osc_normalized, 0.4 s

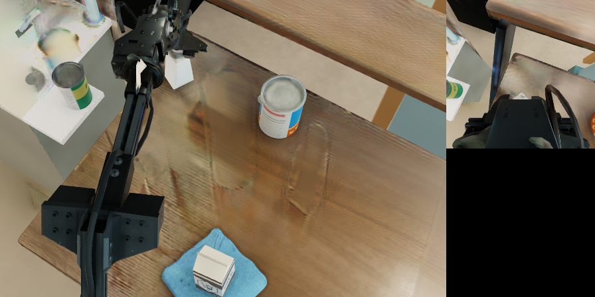R 479 225 97, 47 18 -86, 37 -93 1, 26. Camera 81 -108 765, 39 24 -89, 53 -85 0

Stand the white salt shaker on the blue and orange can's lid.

[0.036, -0.291, 0.284, 0.010, 0.006, -0.083, 1.00]
